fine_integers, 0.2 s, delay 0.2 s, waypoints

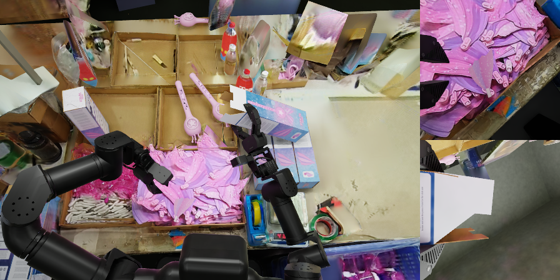R 642 -85 309, 88 43 21, 2 -47 88, 86. L 348 199 195, -9 -21 -97, -81 58 -5, 27. Camera 35 4 1282, 43 2 -90, 5 -100 1
64183,-8452,30945,11984,12106,19951,8641,34777,19855,19515,13415,-26309,2161,2704

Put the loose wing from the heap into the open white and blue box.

64188,-8485,30959,11993,12104,19932,6978,32153,18592,17815,9418,-28209,1768,2620
